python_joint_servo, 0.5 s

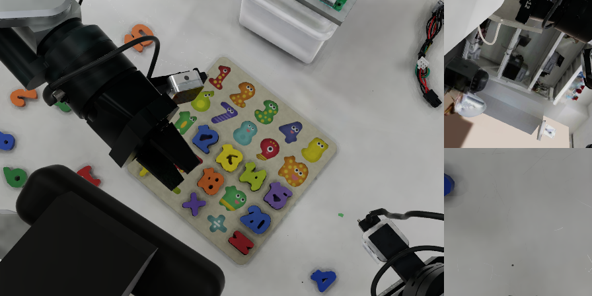R joints -37 -79 49 -127 123 -71 85, 226 -277 81, 0 0 -100, 92 -40 0, 24. L joints -31 55 -42 -98 -38 -61 -93, 197 48 184, -26 -96 -10, 40 -20 89, 44. Camera 148 -45 826, 15 10 -98, 54 -84 0
right.servo_j([-0.651, -1.380, 0.863, -2.223, 2.148, -1.231, 1.487])
right.gripper.move(0.024)
left.servo_j([-0.537, 0.952, -0.734, -1.705, -0.671, -1.065, -1.623])
left.gripper.move(0.044)

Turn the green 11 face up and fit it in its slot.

right.gripper.move(0.013)
left.servo_j([-0.360, 0.979, -0.606, -1.669, -0.447, -1.031, -1.738])
left.gripper.move(0.043)
